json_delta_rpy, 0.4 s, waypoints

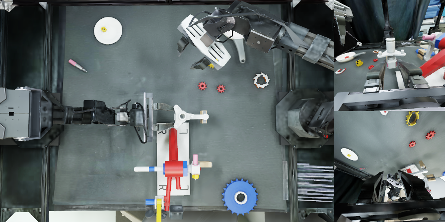R 167 -53 166, -16 37 -92, -70 -70 -16, 43. L 3 -34 98, -1 -100 -1, -100 1 -1, 28. Camera -21 -3 832, 6 1 -100, 0 -100 -1

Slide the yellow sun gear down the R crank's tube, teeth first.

{"right": {"position": {"x": 22.9, "y": -73.7, "z": -64.1}, "rotation": {"roll": -15.6, "pitch": -7.1, "yaw": 10.3}, "grip": 0.71}, "left": {"position": {"x": 2.0, "y": -1.3, "z": 6.4}, "rotation": {"roll": -0.9, "pitch": 0.6, "yaw": 0.2}, "grip": 0.00}}
